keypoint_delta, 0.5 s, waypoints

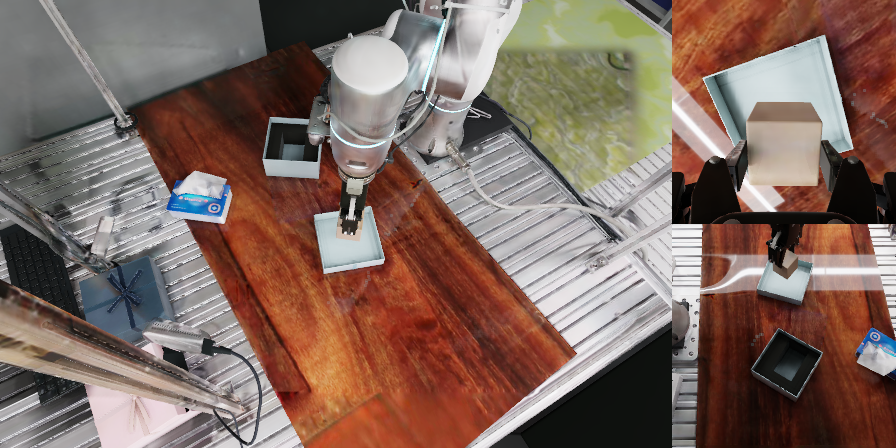R 53 764 409, 0 100 1, 14 -1 99, 56. Camera 893, 2 89 46, 100 -3 0

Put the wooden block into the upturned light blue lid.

R500516500503499516498500482
